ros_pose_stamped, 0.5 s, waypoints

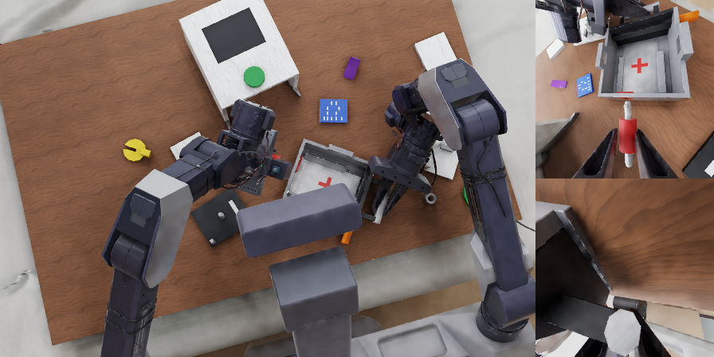R 207 -209 66, -63 60 -48, -56 -79 -25, 15. L 352 -29 104, 9 -37 -92, -81 51 -29, 19. Camera 136 39 1342, 15 -4 -99, -28 -96 0
right_pose: {position: {x: 0.2073, y: -0.2091, z: 0.0656}, orientation: {x: -0.838, y: 0.200, z: 0.440, w: 0.255}}
right_gripper: {position: 0.0149}
left_pose: {position: {x: 0.3519, y: -0.0285, z: 0.1040}, orientation: {x: 0.457, y: -0.868, z: 0.189, w: 0.047}}
left_gripper: {position: 0.0194}

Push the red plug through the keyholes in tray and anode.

right_pose: {position: {x: 0.2053, y: -0.2094, z: 0.0669}, orientation: {x: -0.838, y: 0.198, z: 0.442, w: 0.253}}
right_gripper: {position: 0.0000}
left_pose: {position: {x: 0.3680, y: -0.0321, z: 0.0763}, orientation: {x: 0.436, y: -0.875, z: 0.207, w: 0.037}}
left_gripper: {position: 0.0000}
